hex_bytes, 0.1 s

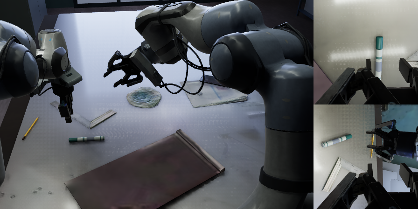R -163 583 1021, -79 61 3, -61 -79 -2, 49. L -336 744 1018, 4 100 0, -11 0 99, 50. Camera 880, 0 56 83, 100 0 0

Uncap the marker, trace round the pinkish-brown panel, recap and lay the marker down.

8008008008008008006F27FB8008018008008006EF
